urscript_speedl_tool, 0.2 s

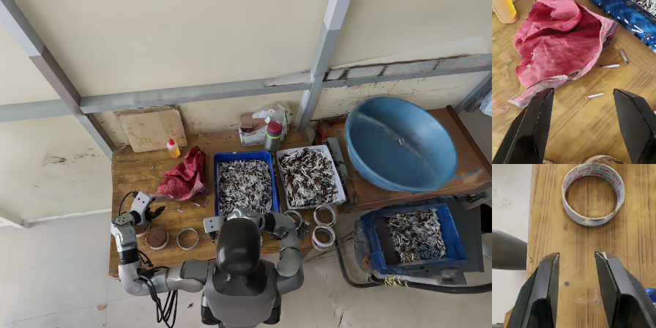R -102 1071 289, -62 77 -14, -21 1 98, 25. L -305 1023 387, 48 57 66, 81 -1 -58, 47. Camera 1166, 2 88 48, 100 -2 0

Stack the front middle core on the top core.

speedl(in_tool([-0.104, 0.024, -0.098, -0.22, 0.21, 0.27]), a=5) # right
rq_move(175) # right
speedl(in_tool([0.000, 0.000, 0.000, 0.00, 0.00, 0.00]), a=5) # left
rq_move(108) # left
